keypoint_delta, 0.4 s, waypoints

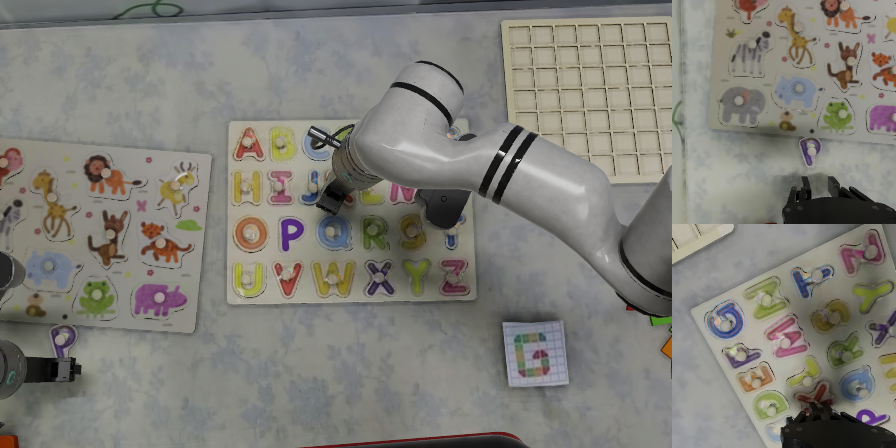R -4 842 223, -20 98 9, -42 0 -91, 10. L -318 823 4, -1 100 0, 100 1 2, 28. Camera 867, 0 98 20, 100 0 0

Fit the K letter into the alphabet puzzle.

R499506501497500494503500506 L500500500505500500496500500
